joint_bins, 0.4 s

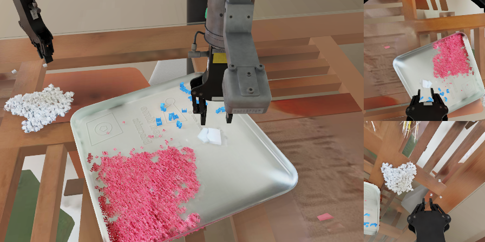R joints 24 50 -48 -91 135 25 -74, 357 -288 38, 0 0 -100, -57 -82 0, 15. L joints -49 16 68 -63 -130 30 73, 465 86 49, 7 -2 -100, 26 -97 3, 35. Camera 828 114 432, -65 -16 -74, -22 98 -1

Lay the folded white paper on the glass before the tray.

125 134 130 128 131 128 132 52 128 128 128 128 128 128 128 127
